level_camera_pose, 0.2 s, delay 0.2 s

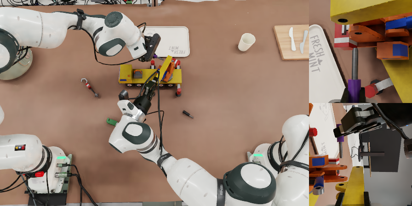R -6 847 421, 44 14 89, 6 -99 13, 27. L -22 907 603, 39 91 15, -42 32 -85, 16. Camera 1033, -1 94 35, 100 1 0
R498712355544514589506401513027 L494727401539591515458532415016

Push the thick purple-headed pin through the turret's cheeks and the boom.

R498713355545514588506401513000 L495727400538591516458532415000
